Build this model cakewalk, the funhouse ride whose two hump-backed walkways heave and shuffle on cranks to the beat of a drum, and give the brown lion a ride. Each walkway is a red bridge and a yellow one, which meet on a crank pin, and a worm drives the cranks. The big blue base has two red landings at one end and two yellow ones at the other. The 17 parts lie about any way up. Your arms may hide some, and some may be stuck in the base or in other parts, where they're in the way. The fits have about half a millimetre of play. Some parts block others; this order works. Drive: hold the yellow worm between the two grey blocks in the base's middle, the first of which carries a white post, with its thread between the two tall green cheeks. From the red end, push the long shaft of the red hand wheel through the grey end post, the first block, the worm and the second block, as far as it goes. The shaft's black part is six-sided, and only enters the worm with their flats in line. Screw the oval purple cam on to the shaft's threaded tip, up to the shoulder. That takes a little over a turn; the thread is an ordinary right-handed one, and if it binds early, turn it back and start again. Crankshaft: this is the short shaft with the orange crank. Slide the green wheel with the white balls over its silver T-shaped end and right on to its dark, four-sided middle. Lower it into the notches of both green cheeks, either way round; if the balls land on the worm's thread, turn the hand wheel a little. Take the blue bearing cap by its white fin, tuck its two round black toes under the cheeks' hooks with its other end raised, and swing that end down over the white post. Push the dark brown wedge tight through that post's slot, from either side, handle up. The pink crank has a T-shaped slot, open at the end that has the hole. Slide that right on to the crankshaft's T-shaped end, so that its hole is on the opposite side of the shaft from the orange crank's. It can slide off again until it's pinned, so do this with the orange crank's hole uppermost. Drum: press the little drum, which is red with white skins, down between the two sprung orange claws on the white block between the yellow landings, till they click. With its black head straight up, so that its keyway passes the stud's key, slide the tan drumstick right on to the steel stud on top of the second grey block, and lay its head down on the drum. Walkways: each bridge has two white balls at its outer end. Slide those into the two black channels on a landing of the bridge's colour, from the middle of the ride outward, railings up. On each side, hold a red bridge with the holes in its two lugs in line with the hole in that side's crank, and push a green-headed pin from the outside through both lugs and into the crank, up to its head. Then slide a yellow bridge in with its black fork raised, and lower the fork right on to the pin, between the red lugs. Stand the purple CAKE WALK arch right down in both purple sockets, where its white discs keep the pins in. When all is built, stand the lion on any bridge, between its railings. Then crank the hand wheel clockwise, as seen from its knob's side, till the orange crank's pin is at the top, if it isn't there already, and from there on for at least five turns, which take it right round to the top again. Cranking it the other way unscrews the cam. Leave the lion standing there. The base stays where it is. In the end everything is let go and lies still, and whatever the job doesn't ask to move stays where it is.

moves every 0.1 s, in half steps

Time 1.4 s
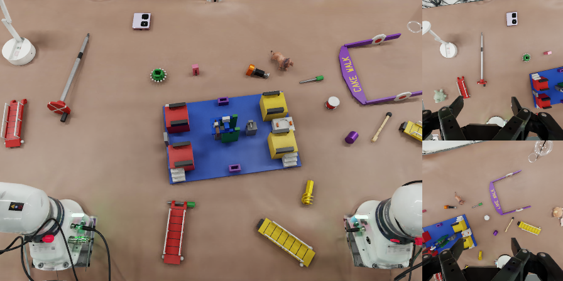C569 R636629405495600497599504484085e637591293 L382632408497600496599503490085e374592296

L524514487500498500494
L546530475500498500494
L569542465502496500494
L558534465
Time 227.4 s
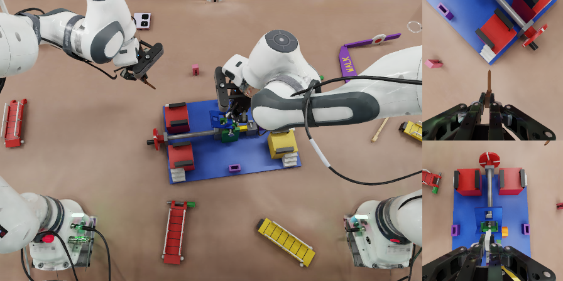C569 R515714353476597498486499599010e616594293 L440719391504600500437502422009e388594300

R490496500 L494468513502554510491
R490496500 L494470513501554508491
R489498498 L492470514502552510491
R493500497 L492472514502552510491
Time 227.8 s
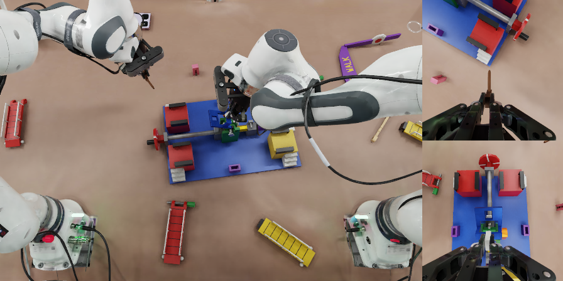C569 R514714353475597498486499599010e616594294 L443716392504600500418503442009e388594300

R496500499 L492472514502552510491
L490478512502538510491
L488478512502534510491
L488478514502536510491
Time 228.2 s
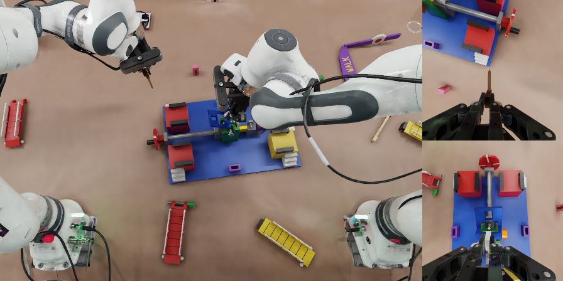C569 R513714353475597497486499599010e616594294 L444714393504600500408504461009e388594300

L486480513502532510491
L488480514502536510491
L488480514502538510491
L488480514502534510491
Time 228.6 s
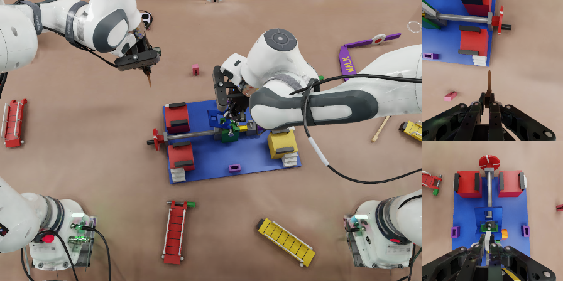C569 R513714353475597497486499599010e616594294 L445712394504600500402504479009e388594300

L484484513502522510491
L482488512500512510491
L479492510500506510491
L479494510500502510491
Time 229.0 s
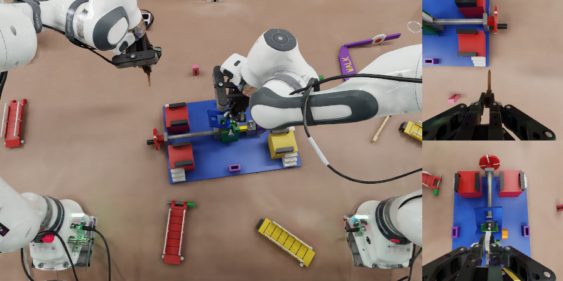C569 R513714353475597497485499599010e616594294 L446711394504600500401504485009e388594300

L481494510502502510491
L481494510502502510491
L481494510502502510491
L481494510502502510491
L479494510502500510491
L479494510502500510491
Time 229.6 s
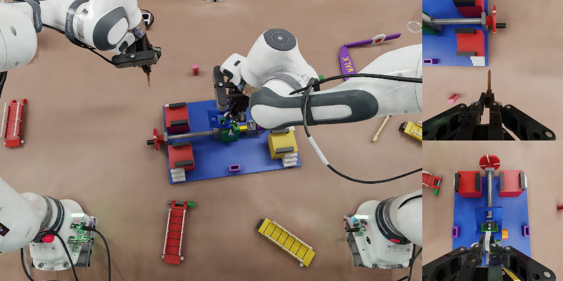C569 R513714353475597497485499599010e616594294 L445711394503600501401503486009e388594300

L483494507500500508491
L487496507500500508491
L489496506500500508491
L489496506501498506491
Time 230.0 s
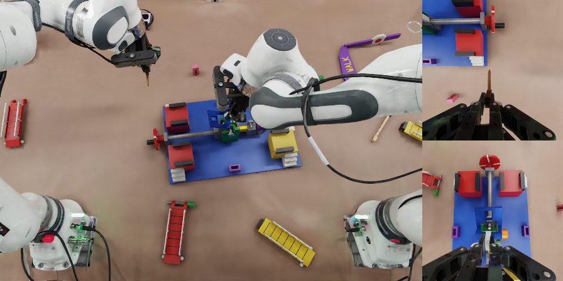C569 R513714353475597497485499599010e616594294 L445710394503600500401503487009e388594300

L489496506501498506491
L489498506501498506491
L489498506501498506491
L489498506501498506491
L489498506501498506491
L489498506501498506491
L491496506501498506491
L494496503
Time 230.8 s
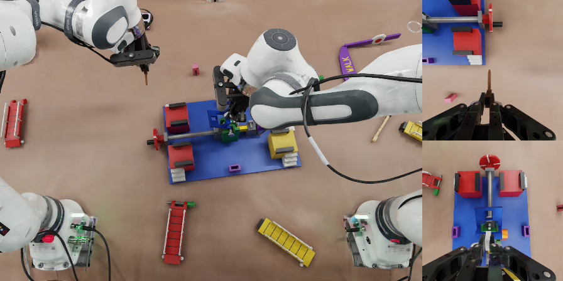C569 R513714353475597497485499599010e616594294 L443710395501600501401501487009e388594300

hold
hold
hold
hold
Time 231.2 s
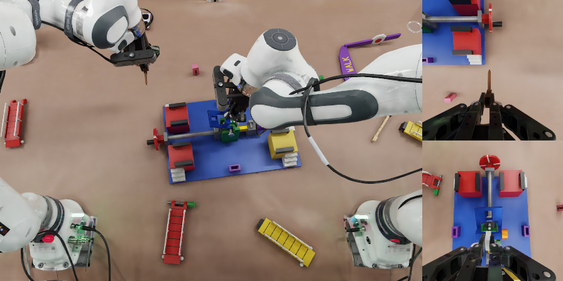C569 R513714353475597497485499599010e616594294 L443710395500600501401500487009e388594300

R500502500
R502502500
R502504498
R502504498
